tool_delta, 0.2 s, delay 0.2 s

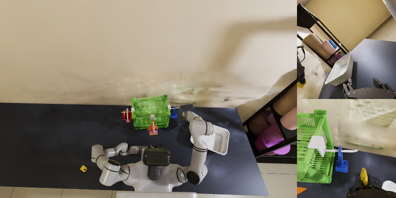R 290 1185 584, 0 88 48, 98 -8 16, 5. L 113 1274 338, 97 22 6, -11 66 -74, 63. Camera 1422, -1 84 54, 100 1 0

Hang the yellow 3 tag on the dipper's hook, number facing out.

R552505502497504500495 L500500500500500500501
